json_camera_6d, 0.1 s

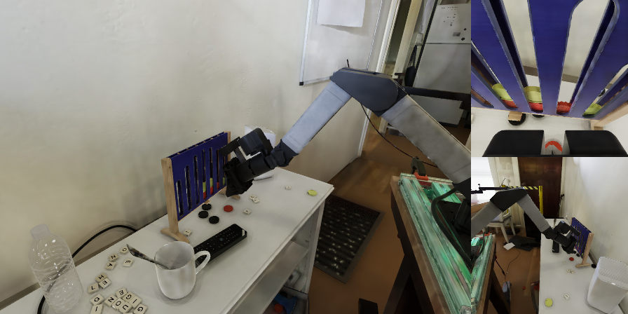R -20 121 807, -71 39 58, 46 -37 81, 0. Camera 504, 0 -91 -41
{"arm": {"position": [-0.020, 0.121, 0.807], "rotation": [-0.531, -0.843, -0.079, 0.460, -0.366, 0.809], "gripper": 0.000}}

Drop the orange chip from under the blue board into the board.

{"arm": {"position": [-0.024, 0.133, 0.818], "rotation": [-0.531, -0.844, -0.076, 0.461, -0.363, 0.810], "gripper": 0.000}}
